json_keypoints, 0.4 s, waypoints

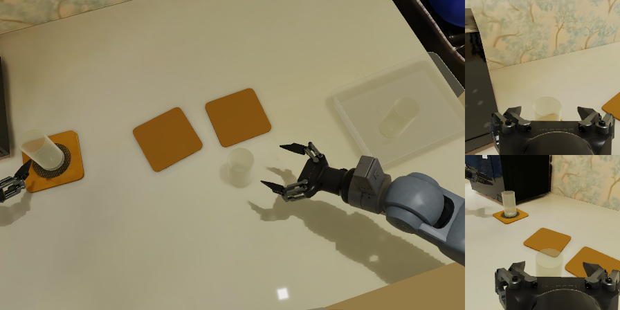R 418 -63 172, 57 68 -47, 77 -64 0, 90. L 539 488 181, 83 -30 -47, -34 -94 0, 89. Camera 128 82 976, 38 -8 -92, -20 -98 0
{"right": {"points": [349.6, -144.5, 228.5, 375.6, -28.0, 172.1, 460.1, -98.6, 172.5]}, "left": {"points": [439.6, 523.8, 236.9, 520.6, 436.4, 180.4, 558.0, 538.9, 180.9]}}

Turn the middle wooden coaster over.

{"right": {"points": [376.1, -137.7, 230.5, 411.2, -33.0, 172.3, 466.4, -73.6, 172.8]}, "left": {"points": [439.4, 510.1, 235.1, 520.8, 435.8, 176.6, 549.2, 498.0, 177.0]}}
